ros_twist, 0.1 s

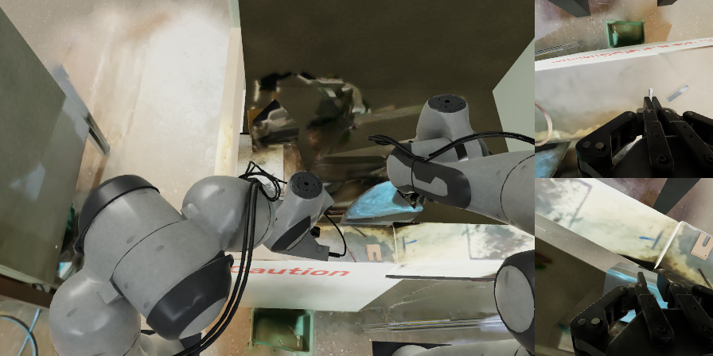R 413 -333 367, -20 -13 -97, -47 88 -2, 21. L 337 -15 253, -1 2 -100, 13 99 2, 5. Camera -6 34 1321, 44 3 -90, 5 -100 -1

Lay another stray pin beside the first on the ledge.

right_twist: {linear: {x: 0.000, y: 0.000, z: 0.000}, angular: {x: 0.00, y: 0.00, z: 0.00}}
right_gripper: {position: 0.022}
left_twist: {linear: {x: 0.002, y: -0.003, z: 0.001}, angular: {x: 0.00, y: 0.00, z: 0.00}}
left_gripper: {position: 0.000}
